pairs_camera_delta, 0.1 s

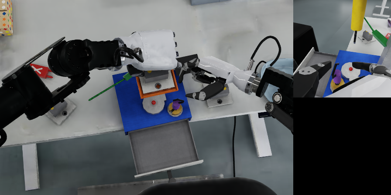R 94 -23 1057, -86 48 19, -43 -87 26, 33, tips -15 117 192, -16 177 201, -26 128 150, -48 134 144, -69 139 137. L 21 -59 932, 6 46 89, 97 -22 4, 51, tips 57 120 194, 59 192 202, 60 136 146, 80 139 136, 101 145 128. Camera 1181, 0 -29 -96

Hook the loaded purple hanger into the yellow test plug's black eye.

R: position x=+8 y=+5 z=+11 rotation rx=+1.2 ry=+1.7 rz=-0.9 grip=+6 thumb thumb_x=+0 thumb_y=+0 thumb_z=+0 index index_x=+0 index_y=+0 index_z=+0 | L: position x=-3 y=+5 z=+7 rotation rx=-1.0 ry=-0.9 rz=+0.3 grip=-17 thumb thumb_x=+0 thumb_y=+0 thumb_z=+0 index index_x=+0 index_y=+0 index_z=+0
